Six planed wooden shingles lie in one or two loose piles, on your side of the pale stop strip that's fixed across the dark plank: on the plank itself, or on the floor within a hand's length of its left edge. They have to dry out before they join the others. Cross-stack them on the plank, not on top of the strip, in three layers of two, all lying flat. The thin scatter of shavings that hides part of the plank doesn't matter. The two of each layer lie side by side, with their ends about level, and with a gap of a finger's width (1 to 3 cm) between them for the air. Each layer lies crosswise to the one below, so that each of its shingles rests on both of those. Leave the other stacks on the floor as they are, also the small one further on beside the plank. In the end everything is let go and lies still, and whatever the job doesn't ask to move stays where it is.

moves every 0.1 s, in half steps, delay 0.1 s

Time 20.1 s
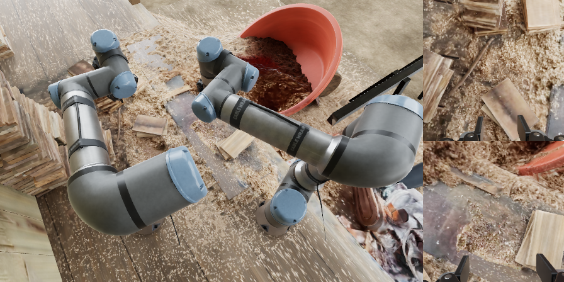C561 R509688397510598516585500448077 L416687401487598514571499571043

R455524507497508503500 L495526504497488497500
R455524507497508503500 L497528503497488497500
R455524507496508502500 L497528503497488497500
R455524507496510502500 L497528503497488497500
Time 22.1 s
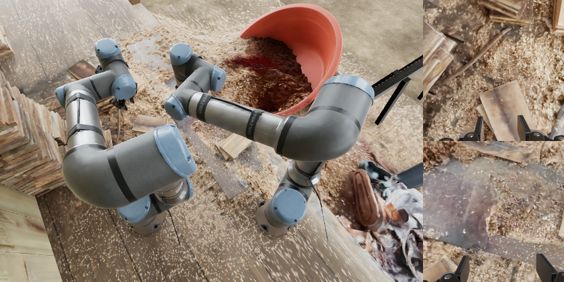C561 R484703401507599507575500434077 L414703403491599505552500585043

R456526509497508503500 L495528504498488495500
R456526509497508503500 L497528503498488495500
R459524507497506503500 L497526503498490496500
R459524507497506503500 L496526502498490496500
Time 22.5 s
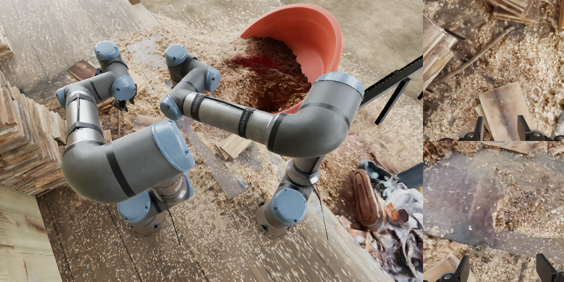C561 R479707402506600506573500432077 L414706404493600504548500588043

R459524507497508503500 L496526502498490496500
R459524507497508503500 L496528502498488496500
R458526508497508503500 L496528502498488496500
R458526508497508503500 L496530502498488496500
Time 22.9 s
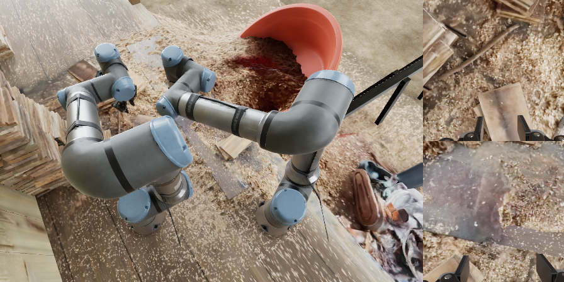C561 R474709403505600505571500429077 L413709404494600503544500590043

R456526509497508503500 L496530502498488495500
R456526509497508503500 L496530502498488495500
R459524507497508503500 L496526502498490495500
R459524507497508503500 L496526502498490496500
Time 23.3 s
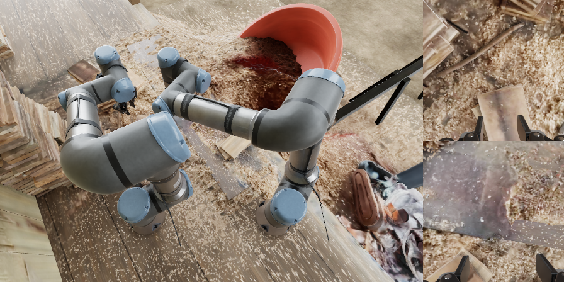C561 R470713404503600503568500427077 L413712404496600502539500592043

R459526507497508503500 L496526502498490496500
R458526508497508503500 L496528502498488496500
R458528508497508503500 L496530502498488496500
R456528509497508503500 L496530502498488496500
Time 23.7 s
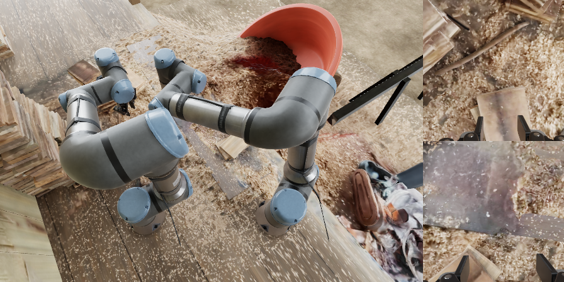C561 R465716405502600502566500425077 L412715404497600501535500594043

R456528509497508503500 L496530502498488496500
R456528509497508503500 L495530502498488496500
R459526507497506503500 L496528502498488496500
R461524507497506503500 L496526502498490496500
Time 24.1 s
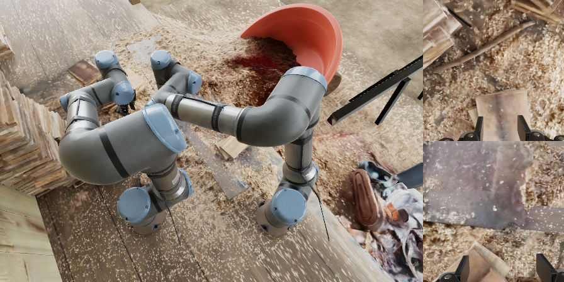C561 R460719406501600501564500423077 L412719404498600501531500595043

R464522508497506503500 L496526502498490496500
R464522508497506503500 L496524502498490496500
R466520507499506503500 L496522502498492496500
R468520508499506503500 L498522501498492496500
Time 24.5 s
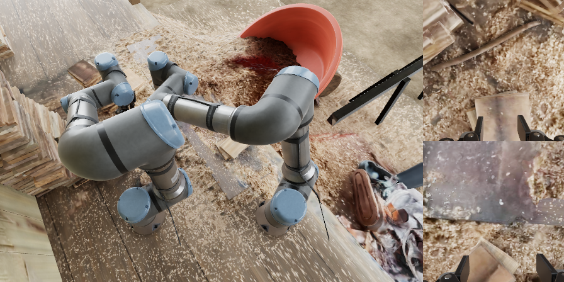C561 R456722407500600500562500421077 L411721405500600500527500596043

R472518506 L498520501498492496500
R474516505499504503500 L498518501500494496500
R476514504 L498516501501494497500
R477512504498504501500 L498514501501494497500
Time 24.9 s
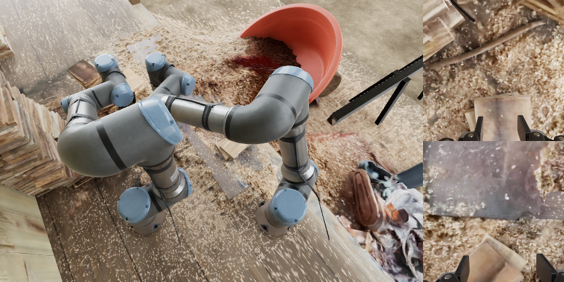C561 R453724408499600499560500420077 L411724405501600500524500597043

R480512505 L498514501
R482510504 L497512499
R486510502498504501500 L497512499499496498500
R487510501 L497510499
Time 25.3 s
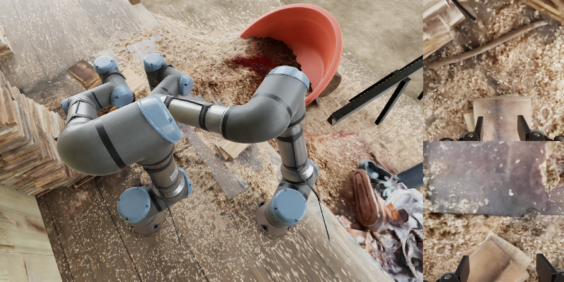C561 R451725408499600499559500419077 L411725405502600500522500597043

R487508501 L498510501
R488508503 L500508500499496498500
R488506503 L500508500
R490506502 L500508500
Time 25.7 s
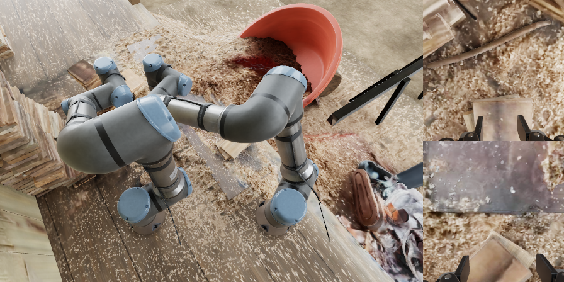C561 R450726408499600498558500419077 L411726405502600500521500598043

R490506502501502502500 L500508500
R490506502 L500506500
R490504502 L498506501499498498500
R492506501 L498506501
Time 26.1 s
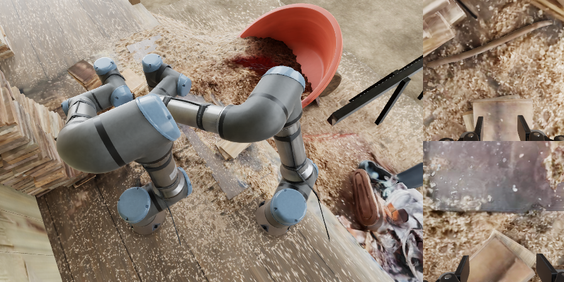C561 R449727409498600499558500418077 L411727405503600500520500598043

R492506501 L498506501
R492504501498502501500 L498506501
R490504502 L498506501500496500500
R490504502 L498506501
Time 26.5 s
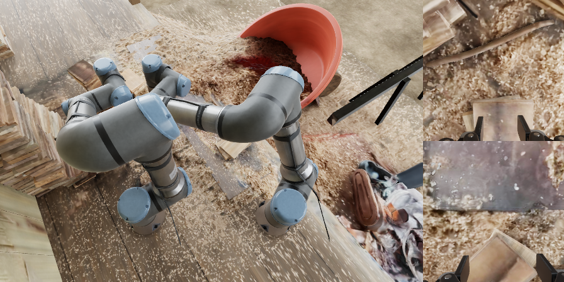C561 R448727409498600498557500418077 L411727405503600499520500598043

R492506501 L498506501
R494504501 L500506500
R496504502
hold
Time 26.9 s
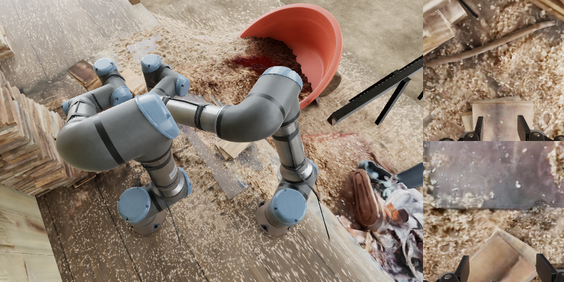C561 R447728409498600498557500418077 L411728405503600500519500598043

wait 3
R498504501500502500500 L488504503
R499508498 L478508505499502498500
R499508498 L478508505
R499516498 L475514507
R501526497500502500500 L477522508
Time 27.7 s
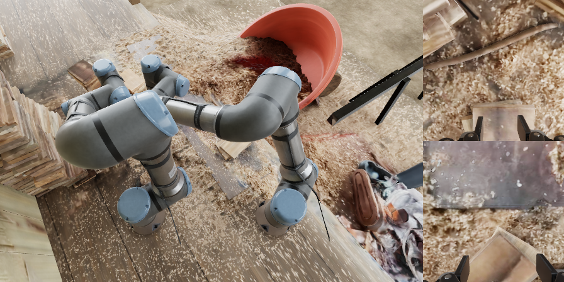C561 R446729409497600498556500417077 L409729405504600499519500598043

R501530497 L479526507
R501536497 L484532507
R501542497 L489538505
R499544498 L492544501
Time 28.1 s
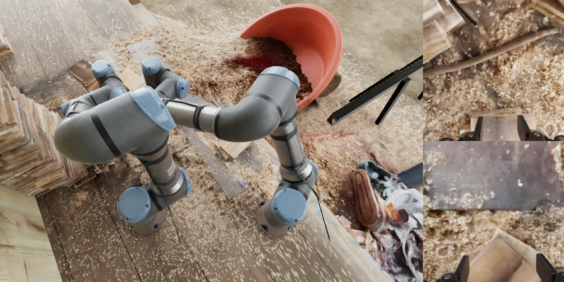C561 R447732409497600498556500417077 L406733406504600499519500598043

R499546498 L494544501
R499544498 L496542500
R501542497 L496540502
R501538497 L498536501500502500500
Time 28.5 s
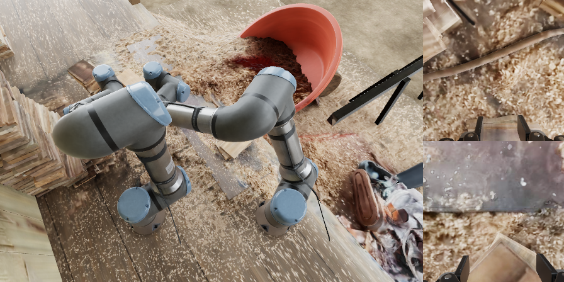C561 R446737409497600498556500417077 L406738406504600499519500598043

R501536497 L498534501
R501530497 L498528501
R501526497 L498524501
R501518497500500500490 L502516499
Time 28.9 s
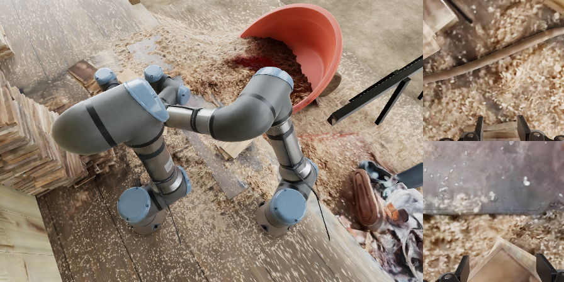C561 R446741409497600498556500417077 L406742406504600499520500598043

R501512497500500500490 L506510499
R501506497500500500484 L508504499
R501504497500500500484 L510502498
R501502497500500500485 L508500499
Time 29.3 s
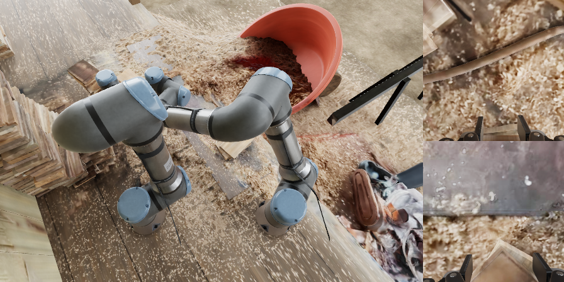C561 R447743409497600498556500417067 L406743406504600499520500598043

R501500497500500500488 L504500500
R499500498500500500486
R499500498500500500488
R499498498500500500486
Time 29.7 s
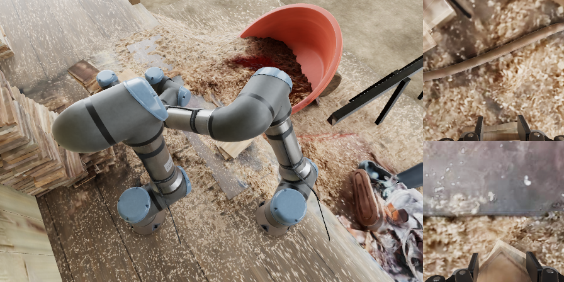C561 R447743409497600498555500417056 L407743406504600499520500598043

R500498500500500500488
R500498500500500500486
R500498500500500500488
R500498500500500500486
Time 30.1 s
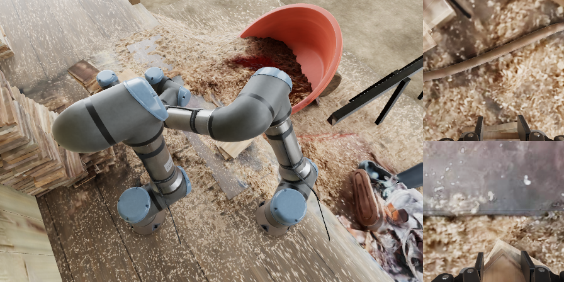C561 R447743409497600498555500417044 L407743406504600499520500598043

R500498500500500500488
R497498499500500500460
R497496499501500502461
R497496499501500502461
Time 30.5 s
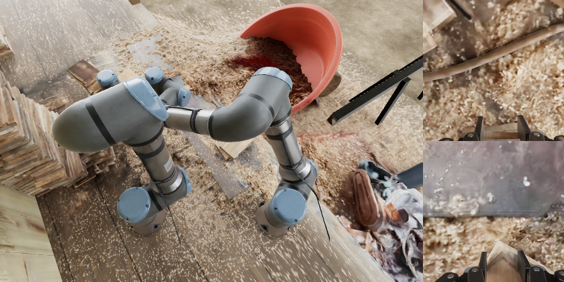C561 R447743409498600498555500417039 L406743406503600499520500598043

R497498499501500502461
R497498499
R496498500
R496498500
R496496500
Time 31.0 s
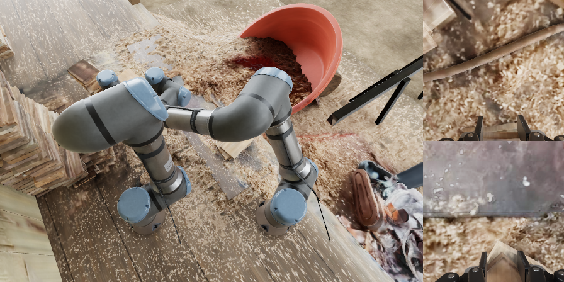C561 R447743409497600498555500417038 L407743406503600499520500598043

R496496500
R496492500 L502496499
R497490499 L502492499
R497474499 L502476499
R496458500 L502460499
R496460500 L502464499
R496466500 L503472501
R496478500 L503484501
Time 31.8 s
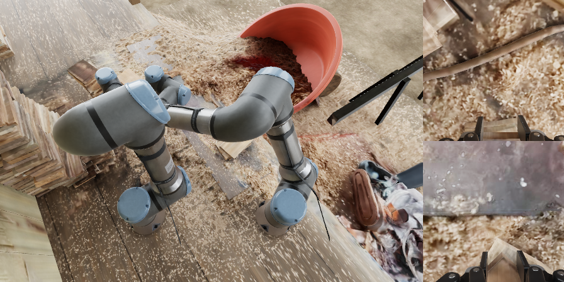C561 R447739409498600498555500417036 L407739406503600499520500598043

R496486500 L503492501
R496490500 L503496501
R494492501
R494492501
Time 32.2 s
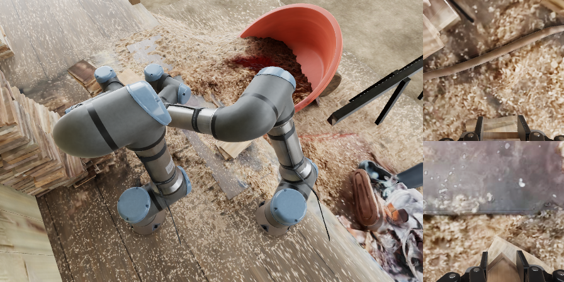C561 R447738409498600498555500417036 L407738406503600499520500598043

R494494501
R506494504500496500490 L514500498500496500500
R518494505500492500490 L526500495501492497500
R527494507500488500490 L538500492501490497500
R535494508501486502490 L546502490500488496500
R540496510501486502490 L550502488500486496500
R542496510501484502490 L552502489500486496500
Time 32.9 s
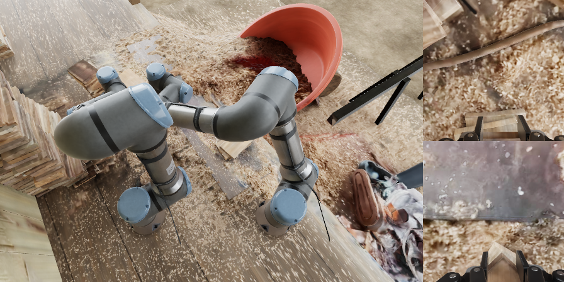C561 R451738409498600498559499419035 L410738405504600500515500599043

R542496510501484502490 L553502487499484494500
R542496510501484502490 L551500488499486494500
R540496510501484502490 L551500488499486494500
R540496510501486502490 L552500489498486496500
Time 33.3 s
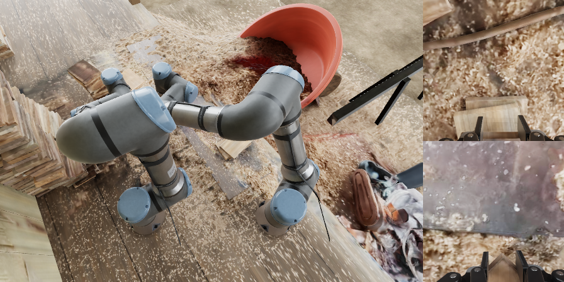C561 R456738411498600498564499423034 L416738404506600500509500600043

R539496509501486502490 L554502489498486496500
R539496509501486502469 L554502489500486496500
R539496509501484502469 L554502489500484496500
R539494509501484502469 L554502489499484494500
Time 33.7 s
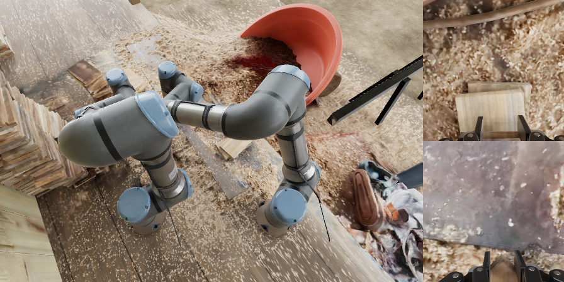C561 R462738412498600498568499427031 L422738402507600500503500600043

R539494509501484502490 L554502489499484494500
R537494509501484502490 L552502489500486496500
R536496508500484500490 L552502489500486496500
R536496508500486500490 L552500489500486496500
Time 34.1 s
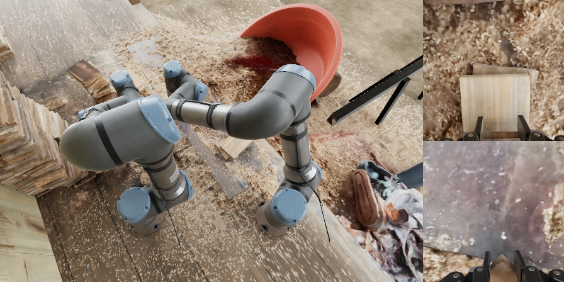C561 R466738413498600498572500431030 L427738401509600500497500600043

R536496508501486502490 L552500489500486496500
R536496508499486503490 L554500489500486496500
R536496508499484503490 L554500489502486495500
R536496508499484503490 L554500489502486495500
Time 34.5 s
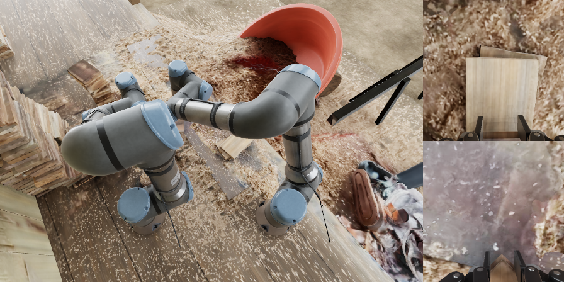C561 R472738414499600497577499436030 L433738400510600501491500600043

R536496508501484502490 L554502489502486495500
R531496506501486502490 L547502492500488496500
R531496506501488502490 L547502492500488496500
R532496508501488502490 L547502492500488496500
